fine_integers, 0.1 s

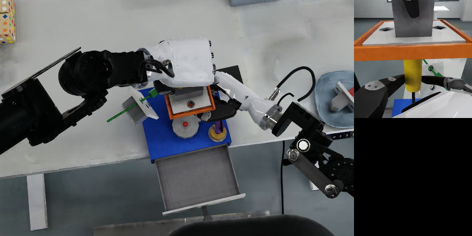R 413 -1 217, -17 97 -15, 99 16 -2, 21, tips -15 123 191, -16 172 200, -26 128 150, -48 134 144, -69 139 137. L 414 -1 303, -19 -5 -98, 19 -98 2, 51, tips 57 120 194, 59 192 202, 60 136 146, 80 139 136, 101 145 128. Camera 95 35 1181, 29 -1 -96, -5 -100 0
41301,-69,21670,-11959,-13854,-10030,2064,-1510,12332,19119,-1628,17186,20031,-2632,12768,14980,-4776,13417,14363,-6880,13946,13747,41359,-75,30348,30763,2890,-3030,5102,5740,11986,19358,5943,19216,20171,5983,13550,14628,7976,13943,13637,10068,14475,12849

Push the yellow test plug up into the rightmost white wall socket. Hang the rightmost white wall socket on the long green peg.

41498,29,22158,-11841,-13871,-10162,187,-1504,12320,19123,-1629,17168,20029,-2632,12768,14980,-4776,13417,14363,-6879,13946,13746,41039,222,29649,30951,2894,-3222,3432,5738,11951,19361,5946,19194,20172,5983,13550,14628,7976,13943,13636,10068,14475,12849
